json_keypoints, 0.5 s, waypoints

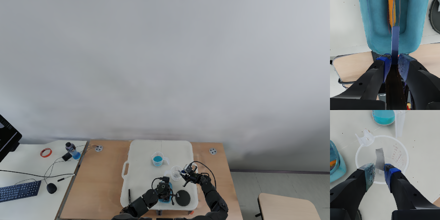R 387 -129 120, 50 67 -55, 81 -59 0, 11. L 232 -11 113, 8 -5 -100, -17 -99 3, 9. Camera -88 14 1238, 70 -1 -72, 1 -100 3
{"right": {"points": [327.3, -210.0, 185.9, 374.3, -120.0, 120.0, 399.3, -138.5, 120.0]}, "left": {"points": [221.7, -5.7, 232.0, 229.3, -25.7, 113.0, 234.2, 3.3, 112.0]}}

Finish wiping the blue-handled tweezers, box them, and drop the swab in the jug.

{"right": {"points": [336.7, -198.0, 175.5, 388.5, -113.6, 107.0, 404.4, -125.7, 106.9]}, "left": {"points": [224.6, -10.1, 201.0, 231.9, -21.2, 81.4, 235.0, -1.4, 81.4]}}
